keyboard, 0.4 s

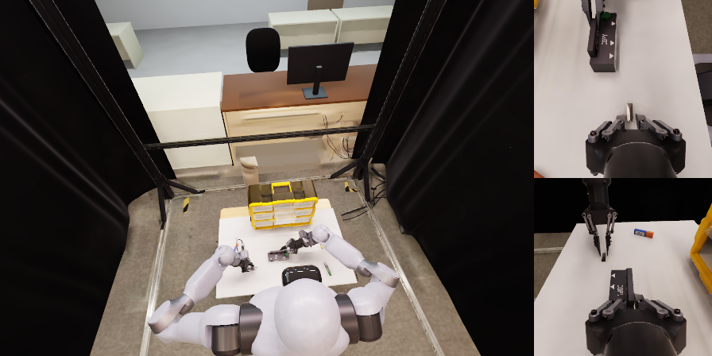R 41 1334 506, -76 64 -7, -8 1 100, 13. L -123 1371 422, 42 91 5, 12 0 -99, 20. Camera 1383, -2 78 63, 100 3 0

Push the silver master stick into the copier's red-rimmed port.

R> x13 L> d1 x7
